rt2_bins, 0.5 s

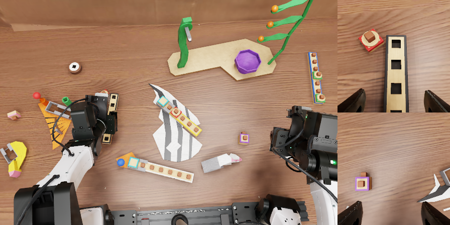R 212 -295 175, 48 -9 -87, -18 -98 0, 57. L 353 245 71, 68 -11 -72, -15 -99 0, 57. Camera 44 46 888, 34 -2 -94, -6 -100 0

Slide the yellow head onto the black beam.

0 128 128 128 128 128 128 100 127 128 124 128 130 127 100
